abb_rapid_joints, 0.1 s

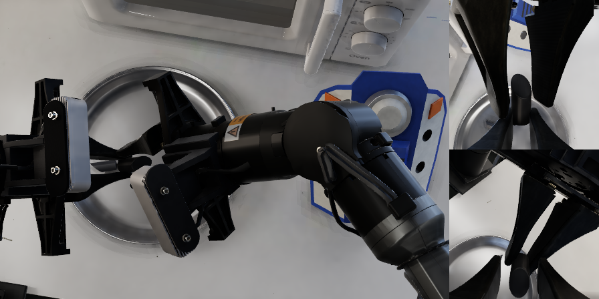R joints 41 91 -75 50 57 -113, 191 74 270, -10 75 -65, 74 49 46, 28. L joints -14 58 -46 -42 56 76, 188 99 256, 27 -69 -67, -96 -24 -15, 12. Camera 83 -32 893, 22 4 -98, 18 -98 0
T_ROB_R: MoveAbsJ [40.6,90.6,-75.3,49.6,56.7,-112.9], vmax, fine, tool0;
T_ROB_R: g_MoveTo 28.4;
T_ROB_L: MoveAbsJ [-14.4,58.4,-46.2,-42.3,55.8,76.3], vmax, fine, tool0;
T_ROB_L: g_MoveTo 12.5;

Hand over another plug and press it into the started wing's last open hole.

T_ROB_R: g_MoveTo 27.4;
T_ROB_L: g_MoveTo 6.8;
